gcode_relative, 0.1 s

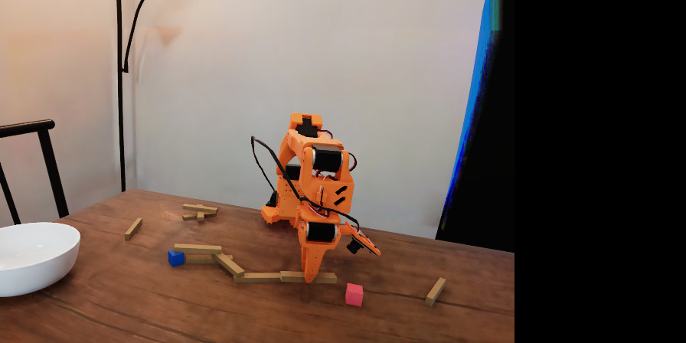R 249 74 48, 0 -2 -100, -95 -30 1, 11. Camera 635 88 275, -94 -23 -24, -26 96 8

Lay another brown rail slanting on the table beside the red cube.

G91 G1 X-1.4 Y3.0 Z-2.3 A0.0 B-0.1 C1.3 S0.0
